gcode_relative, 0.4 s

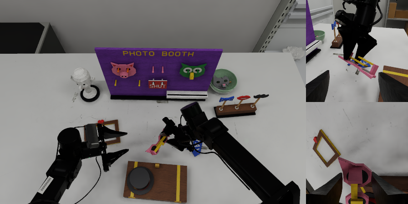R 291 -34 119, 14 63 -76, -49 -62 -61, 38. L 250 111 188, 26 -95 -16, -96 -26 1, 58. Camera 5 0 908, 49 1 -87, 1 -100 -1

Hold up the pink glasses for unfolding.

T1 G91 G1 X-17.8 Y2.9 Z46.2 A3.5 B-33.3 C22.5 S0.0
T2 G91 G1 X0.4 Y-49.5 Z14.2 A-2.4 B-0.4 C-12.1 S57.4
